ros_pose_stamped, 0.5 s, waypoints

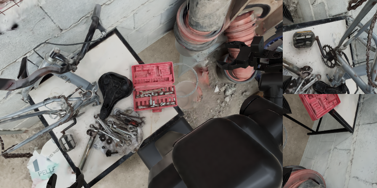R 258 -437 172, 74 32 -59, 38 -93 -2, 94. L 260 447 170, 75 -30 -59, -36 -93 1, 94. Camera 219 67 965, 13 -10 -99, -60 -80 0
right_pose: {position: {x: 0.2579, y: -0.4373, z: 0.1719}, orientation: {x: -0.876, y: -0.167, z: -0.443, w: 0.097}}
right_gripper: {position: 0.0944}
left_pose: {position: {x: 0.2604, y: 0.4472, z: 0.1695}, orientation: {x: 0.877, y: -0.162, z: 0.443, w: 0.087}}
left_gripper: {position: 0.0944}

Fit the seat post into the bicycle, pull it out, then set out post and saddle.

left_pose: {position: {x: 0.2904, y: 0.4192, z: 0.1631}, orientation: {x: 0.878, y: -0.214, z: 0.413, w: 0.111}}
